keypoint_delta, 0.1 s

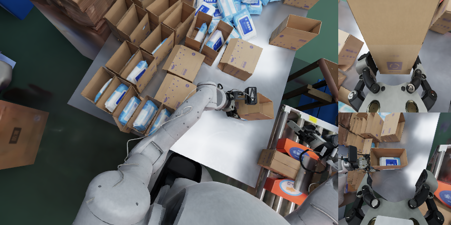R 508 606 73, -21 58 79, 86 49 -13, 121. L 336 713 168, 78 62 0, -3 3 -100, 99. Camera 858, 1 98 19, 100 -1 0

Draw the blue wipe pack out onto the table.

R502507502486469494450506503 L466472525464530503486523481
